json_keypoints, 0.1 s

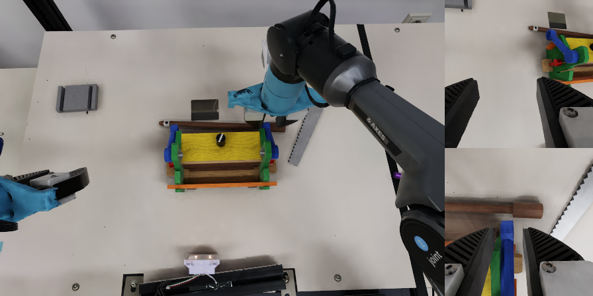R 356 -132 70, 4 1 -100, -2 -100 -1, 30. L 231 204 164, 51 -33 -79, -9 -94 33, 60. Camera 105 -31 619, 34 -1 -94, -3 -100 0
{"right": {"points": [350.7, -132.9, 190.0, 356.1, -106.9, 70.3, 355.1, -156.8, 69.9]}, "left": {"points": [169.0, 243.1, 258.9, 227.1, 166.2, 176.9, 234.2, 241.4, 150.4]}}

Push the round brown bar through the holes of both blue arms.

{"right": {"points": [350.5, -141.0, 201.7, 359.5, -109.4, 83.6, 352.4, -159.4, 80.5]}, "left": {"points": [169.0, 243.2, 258.8, 227.1, 166.2, 176.8, 234.1, 241.6, 150.3]}}
